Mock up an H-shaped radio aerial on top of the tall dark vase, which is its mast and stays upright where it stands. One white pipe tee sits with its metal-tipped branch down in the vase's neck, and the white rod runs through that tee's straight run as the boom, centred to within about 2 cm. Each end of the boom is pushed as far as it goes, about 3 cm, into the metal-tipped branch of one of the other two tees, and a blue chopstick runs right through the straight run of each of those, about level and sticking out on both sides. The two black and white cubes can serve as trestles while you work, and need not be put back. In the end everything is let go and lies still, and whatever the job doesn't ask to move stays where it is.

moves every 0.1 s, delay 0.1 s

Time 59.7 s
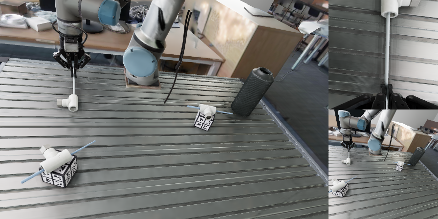C540 R435622423500600501405500470005

hold
R502500498
R502500496
R503500495
R503499494
R503500492
R503500491
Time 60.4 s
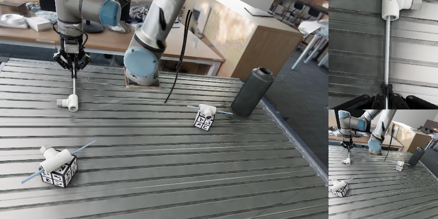C540 R436622422500600501405500470005

R503500489
R503500488
R502499489
R502499490
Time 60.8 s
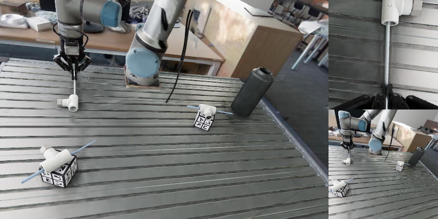C540 R437622419500600501405500470005

R501499492
R501499493
R500499495
R500499496
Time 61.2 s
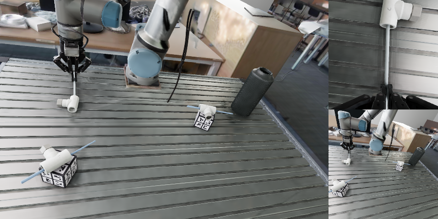C540 R438622417500600501405500470005

R499499498
hold
hold
hold
